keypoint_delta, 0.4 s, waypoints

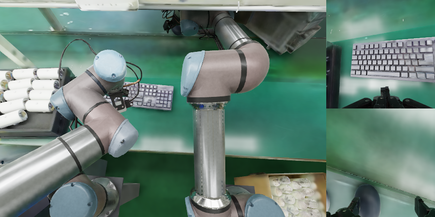R 47 706 824, -17 92 36, -94 -4 -35, 88. L -231 599 332, -31 92 24, 94 34 -8, 0. Camera 768, -3 91 40, 100 3 0

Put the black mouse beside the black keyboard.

R515511545503492510505501505 L492496501497498501505501500
